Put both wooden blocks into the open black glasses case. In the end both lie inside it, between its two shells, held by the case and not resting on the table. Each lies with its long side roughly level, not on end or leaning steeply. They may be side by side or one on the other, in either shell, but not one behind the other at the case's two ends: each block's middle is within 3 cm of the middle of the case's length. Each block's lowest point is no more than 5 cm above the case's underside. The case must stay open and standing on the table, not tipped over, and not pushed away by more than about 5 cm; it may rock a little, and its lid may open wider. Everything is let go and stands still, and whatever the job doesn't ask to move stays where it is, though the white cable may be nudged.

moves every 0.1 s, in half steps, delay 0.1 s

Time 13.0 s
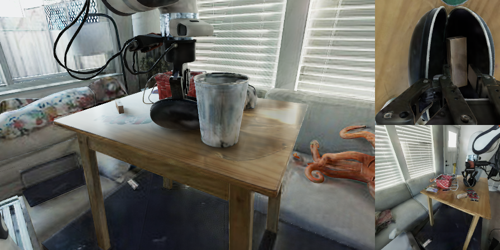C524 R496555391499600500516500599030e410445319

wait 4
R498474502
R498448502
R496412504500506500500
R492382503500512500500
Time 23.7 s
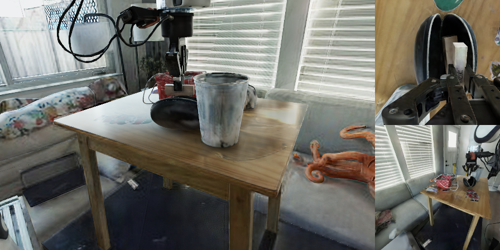C524 R495541392500600500519500598015e405445316

R510480495
R504486494
R498492494
R494498496
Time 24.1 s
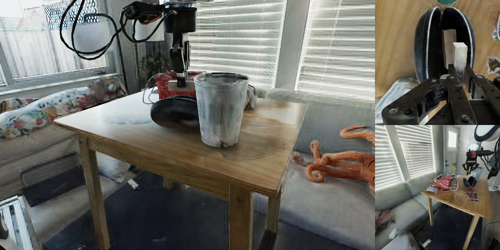C524 R497539392501600501517499599015e405445316

R494500498
R494502500
hold
hold
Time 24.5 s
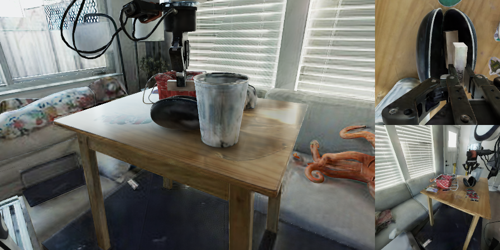C524 R497539391500600500517500599015e405445316

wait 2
R500524502500498500490
R500546502
R502554502
R502560502502496498490
R504554502
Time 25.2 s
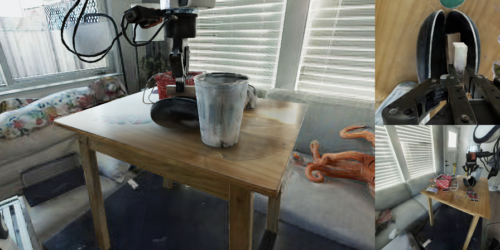C524 R496543391498600498516502599015e407445317

R504548502504498496490
R502540502504498494490
R502528502504498494490
R502526502504498494490
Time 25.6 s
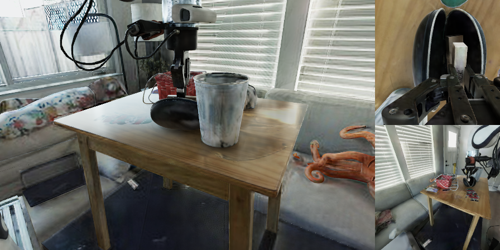C524 R496549391497600498515502599015e409445319

R502524502504500494490
R504526502504500494490
R502528502504500494490
R502526502504500494490
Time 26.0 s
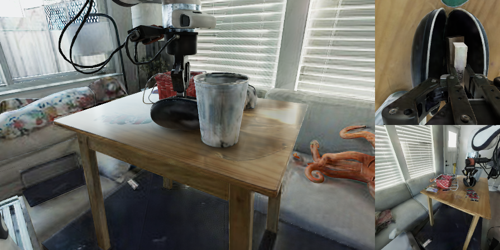C524 R496551391497600498515502599015e410445319

R502520500504500494514
R502514500502500494507
R502510502502500494507
R502508502504500494500
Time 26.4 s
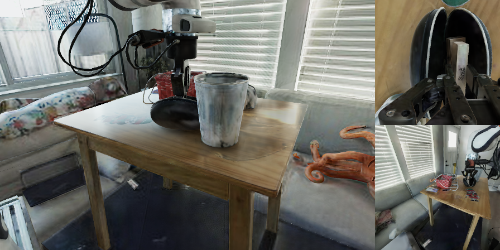C524 R496553391497600498515502599022e411445320

R502508502504500496500
R502508502504500496500
R500508500
R500506500
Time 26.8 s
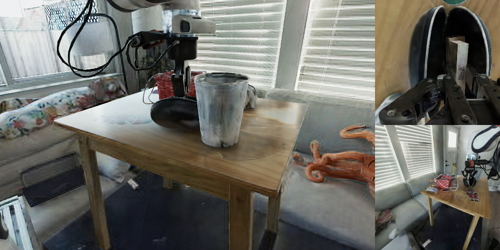C524 R497554391498600499514501599022e411445320

hold
hold
R498496500
R498496500
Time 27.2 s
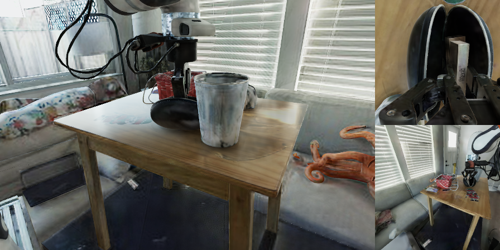C524 R497555391499600500514500599022e410445319

R498496500
R498496500
R498498500
hold
hold
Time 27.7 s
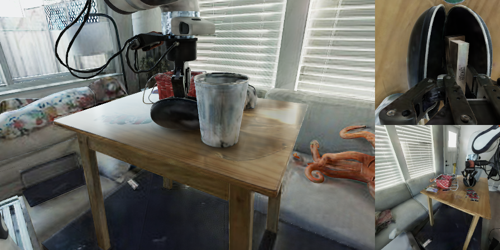C524 R497554391500600500514500599022e410445319

hold
R498472500
R498442500
R498408500
R496382500
R498378500500500502540
R498382500498500504540
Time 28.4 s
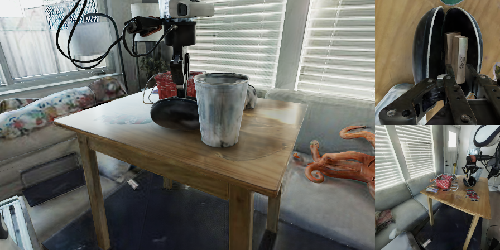C524 R497544391501600501514499599023e406445317

R500422500498502504540
R500456500498502506540
R502484502498502506540
R502496500498502506535
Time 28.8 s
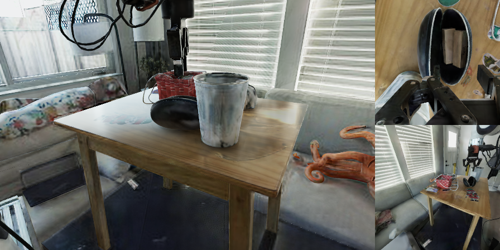C524 R496532391502600501514499599058e402445314

R502498502498502506526
R502498502498502506516
R504498504498500506507
R506498504
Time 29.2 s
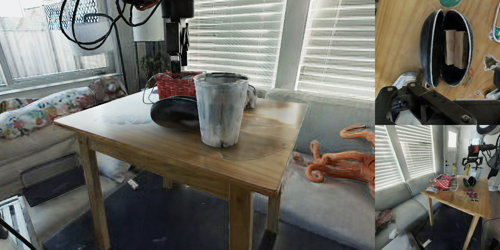C524 R496532391500600501514499599088e403445315

R506498504
R504500504
hold
hold
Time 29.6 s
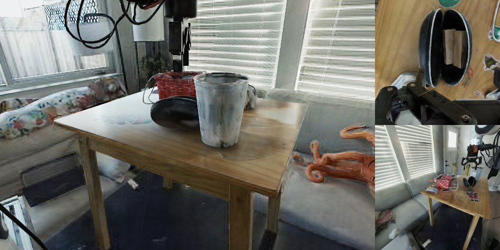C524 R497531391499600500515500599088e405445316

hold
R496498498
R496498498
R496498498
R498498498
R498498498
R498498498
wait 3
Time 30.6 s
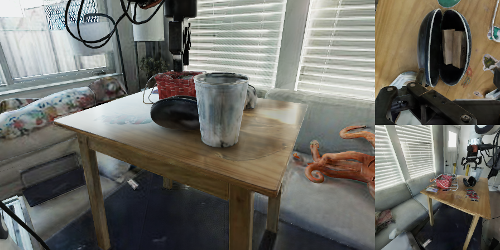C524 R497531392499600500514500599088e405445316

hold
R498502498
R498504498
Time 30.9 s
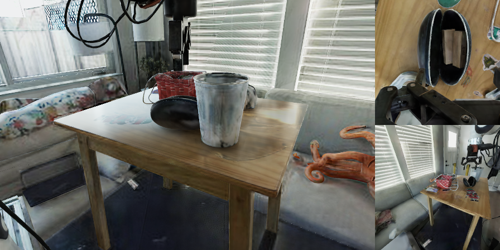C524 R497531392499600500514500599088e405445316

done
